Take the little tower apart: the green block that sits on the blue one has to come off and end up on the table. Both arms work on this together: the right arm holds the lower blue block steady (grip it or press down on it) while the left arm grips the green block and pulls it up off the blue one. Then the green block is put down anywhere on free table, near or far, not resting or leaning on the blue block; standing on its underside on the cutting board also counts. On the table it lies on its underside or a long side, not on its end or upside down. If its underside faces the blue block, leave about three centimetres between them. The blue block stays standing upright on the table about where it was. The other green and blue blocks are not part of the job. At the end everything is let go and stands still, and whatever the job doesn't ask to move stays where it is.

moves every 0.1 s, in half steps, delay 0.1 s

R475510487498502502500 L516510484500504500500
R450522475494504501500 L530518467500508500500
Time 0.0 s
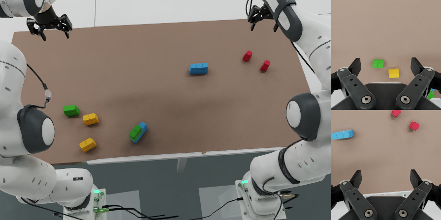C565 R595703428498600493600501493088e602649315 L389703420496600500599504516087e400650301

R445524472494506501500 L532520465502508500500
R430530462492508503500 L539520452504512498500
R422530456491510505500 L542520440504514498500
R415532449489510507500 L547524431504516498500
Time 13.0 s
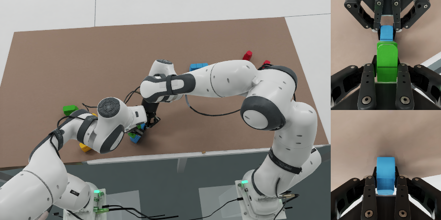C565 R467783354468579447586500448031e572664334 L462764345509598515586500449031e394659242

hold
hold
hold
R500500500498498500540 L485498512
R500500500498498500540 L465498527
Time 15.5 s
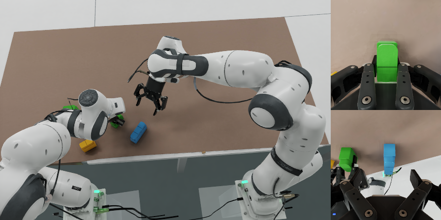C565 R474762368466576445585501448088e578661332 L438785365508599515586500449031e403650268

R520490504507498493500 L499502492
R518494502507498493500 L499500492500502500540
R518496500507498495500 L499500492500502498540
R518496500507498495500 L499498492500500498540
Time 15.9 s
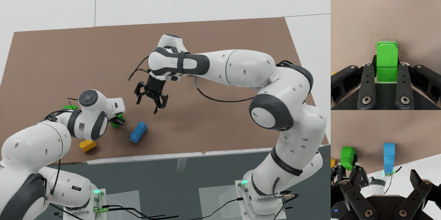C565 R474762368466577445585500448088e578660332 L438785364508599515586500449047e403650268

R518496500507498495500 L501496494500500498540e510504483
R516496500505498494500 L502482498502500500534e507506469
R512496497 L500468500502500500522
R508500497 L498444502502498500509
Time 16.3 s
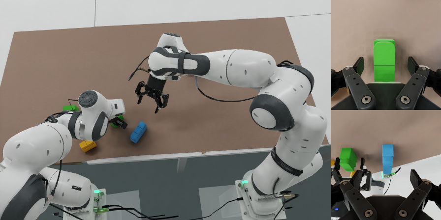C565 R476761369468578446586500449088e579660331 L438785364509599514585500448087e403650265

R504502496 L496422502
R502506496 L498400502
R500506496 L496392502
R498504498 L494396499
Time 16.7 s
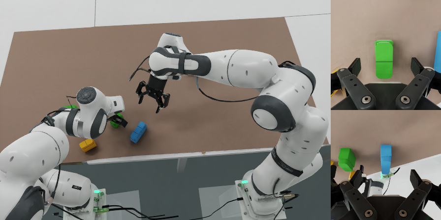C565 R476761368469578446586499449088e579660331 L439774364510598514585499448087e402652257

L492422499
L488434499
L488444499
R498500504 L488448501
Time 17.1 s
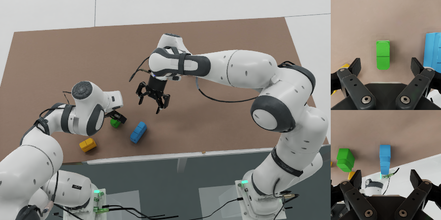C565 R476761368469578446586499449088e579660331 L439767364510598515585499448087e401655250

R498500504 L488450501
L486454501
L484464500
L484466500
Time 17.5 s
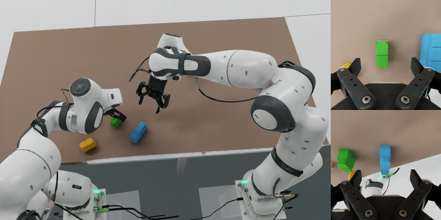C565 R476761368469579446586499449088e579660331 L440763364511598515585498448087e400656247

L482464500
L482462500
L482460500
L482466500e506512477
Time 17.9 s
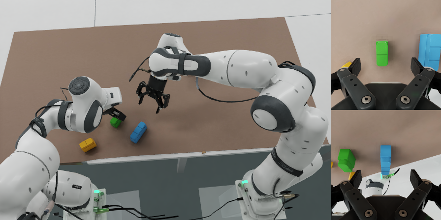C565 R476761368469579447586499449088e579660331 L440761364511598515585498448087e400656246

L482472500e508510479
L482478500499498506500
L484480498
L488482499
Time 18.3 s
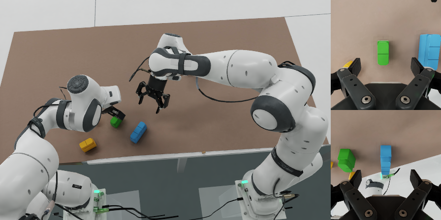C565 R476761368469579447586499449088e579660331 L439760364511598515586498448087e401657245

L488482499
L488482501
L490488499
L494494499
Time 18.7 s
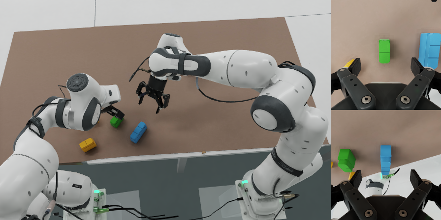C565 R476761368469579447586499449088e579660331 L438757364509599515585500448087e401658244

hold
hold
hold
hold
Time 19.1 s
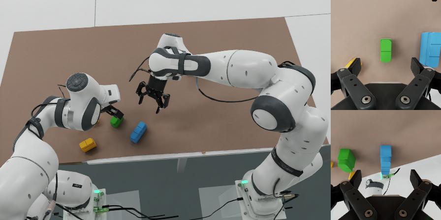C565 R476761368469579447586499449088e579660331 L438757364509598515585500448087e401658243

hold
hold
hold
hold
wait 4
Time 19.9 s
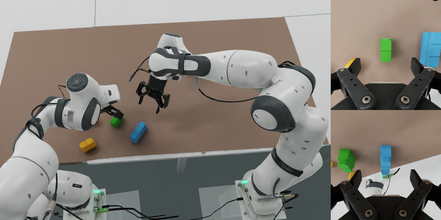C565 R476761368469579447586499449088e579660331 L438757364509599515586500448087e401658244

hold
hold
hold
hold
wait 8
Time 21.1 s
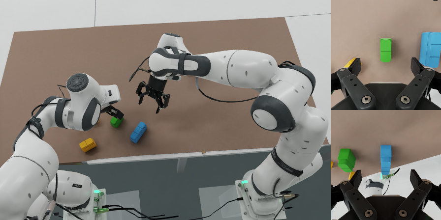C565 R476761368469579447586499449088e579660331 L438757364509599515586500448087e401658244

done
